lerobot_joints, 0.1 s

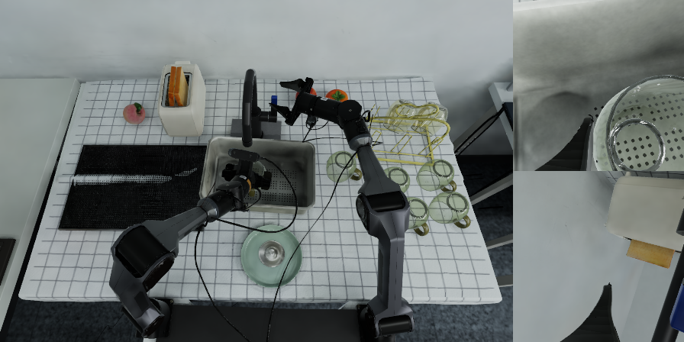R joints 8 137 -127 75 48 78, 591 -35 221, 50 82 -26, -85 43 -30, 65. L joints -39 108 -66 55 21 -75, 408 45 83, 65 -17 -75, -23 -97 2, 87. Camera 9 -1 937, 42 3 -91, 3 -100 -2
{"right_j1.pos": 8.4, "right_j2.pos": 137.0, "right_j3.pos": -126.7, "right_j4.pos": 75.4, "right_j5.pos": 47.9, "right_j6.pos": 77.9, "right_grip.pos": 65, "left_j1.pos": -39.3, "left_j2.pos": 107.5, "left_j3.pos": -66.4, "left_j4.pos": 55.2, "left_j5.pos": 20.6, "left_j6.pos": -74.6, "left_grip.pos": 87}

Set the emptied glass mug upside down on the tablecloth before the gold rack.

{"right_j1.pos": 7.4, "right_j2.pos": 132.5, "right_j3.pos": -118.9, "right_j4.pos": 78.3, "right_j5.pos": 49.8, "right_j6.pos": 73.8, "right_grip.pos": 65, "left_j1.pos": -40.4, "left_j2.pos": 106.7, "left_j3.pos": -71.6, "left_j4.pos": 38.0, "left_j5.pos": 22.2, "left_j6.pos": -66.4, "left_grip.pos": 46}
